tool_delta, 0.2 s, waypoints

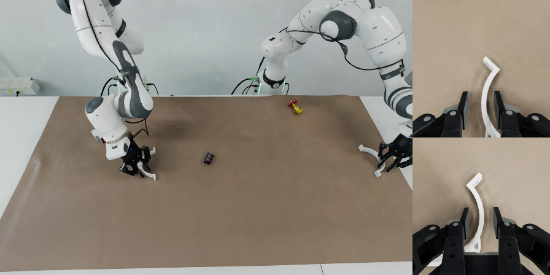R -233 864 438, 34 91 -24, -60 2 -80, 34. L 780 865 472, -24 91 -34, -81 1 59, 33. Camera 885, 2 82 58, 100 -2 0

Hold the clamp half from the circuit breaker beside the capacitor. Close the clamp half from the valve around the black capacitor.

R500500501498500500488 L499504500500500500489
